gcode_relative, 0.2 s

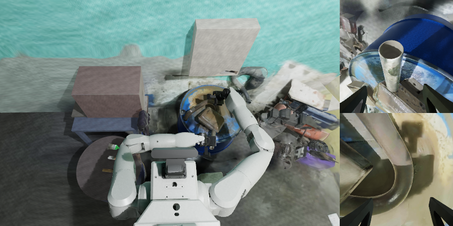R 765 -372 159, 32 24 -92, 95 0 33, 68. L 400 -286 170, 22 -44 -87, 16 90 -41, 67. Camera -80 38 1438, 50 -3 -87, -2 -100 2

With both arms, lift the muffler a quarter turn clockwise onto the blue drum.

T1 G91 G1 X12.2 Y9.8 Z-12.3 A-3.0 B0.0 C5.2 S69.3
T2 G91 G1 X0.0 Y0.0 Z0.0 A0.0 B0.0 C0.0 S69.4
